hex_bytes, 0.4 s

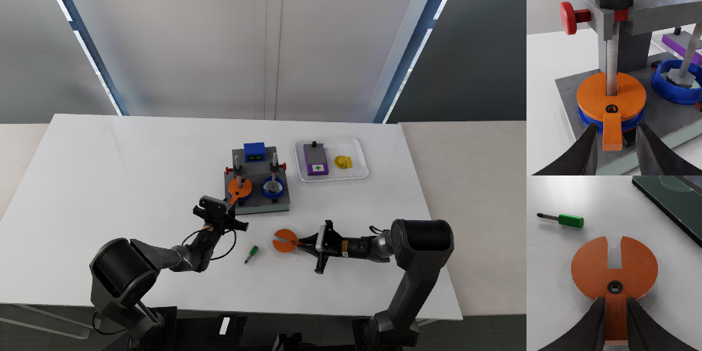R 133 925 352, -82 50 26, 29 -1 96, 15. L -91 841 448, 32 35 88, 94 -1 -34, 30. Camera 960, 1 84 55, 100 -1 0

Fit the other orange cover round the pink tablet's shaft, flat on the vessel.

7FF8047FA800800800F73800800800800800800B28
